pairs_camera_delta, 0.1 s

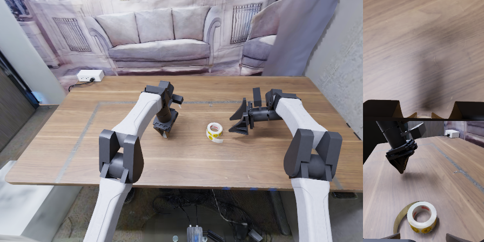R 221 16 776, -92 8 39, 25 -65 72, 74. L -74 61 788, 12 46 88, 92 29 -28, 22. Camera 638, -1 -69 -72

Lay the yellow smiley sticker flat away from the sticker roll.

R: position x=+0 y=+5 z=+4 rotation rx=-0.8 ry=-0.1 rz=+0.0 grip=+1 | L: position x=+2 y=-1 z=+0 rotation rx=+0.5 ry=+0.7 rz=+0.0 grip=+22
